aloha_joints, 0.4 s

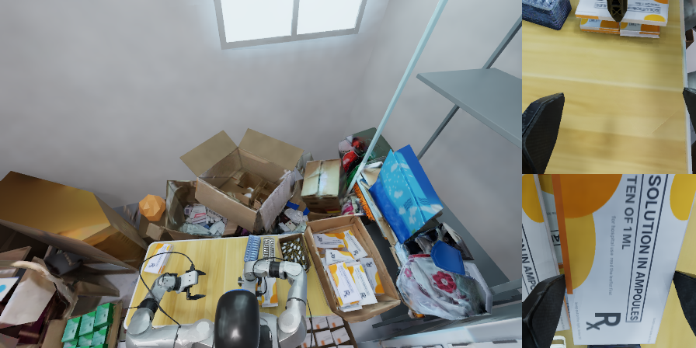R joints -72 -28 80 2 -18 -13 72, 212 3 61, -9 10 -99, 8 99 9, 76. L joints -66 105 -94 0 -58 -26 -64, 205 199 156, 7 -75 -66, -100 -9 0, 81. Camera -49 -63 1125, 67 -3 -74, -7 -100 -3
[-1.148, 1.825, -1.641, -0.008, -1.006, -0.462, -1.120, 0.98, -1.265, -0.488, 1.396, 0.027, -0.308, -0.220, 1.249, 0.92]

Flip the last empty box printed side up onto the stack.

[-1.171, 1.818, -1.624, 0.026, -0.987, -0.416, -1.150, 1.00, -1.285, -0.439, 1.438, 0.028, -0.372, -0.183, 1.277, 0.79]
